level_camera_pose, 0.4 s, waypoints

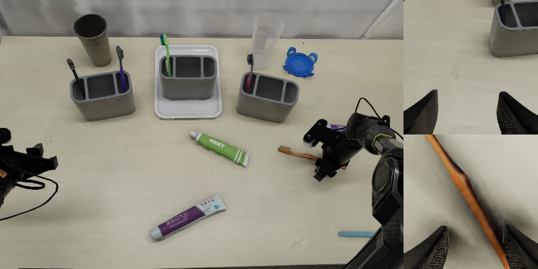R 374 866 323, -1 100 -1, 69 2 72, 49. L -333 683 276, -6 69 72, 100 0 9, 50. Camera 879, 4 90 42, 100 -5 0
R594717331499600499569502572049 L417671319494569572600500509050

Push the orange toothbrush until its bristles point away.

R585716316499600500587501549050 L417671319494570571600500508050
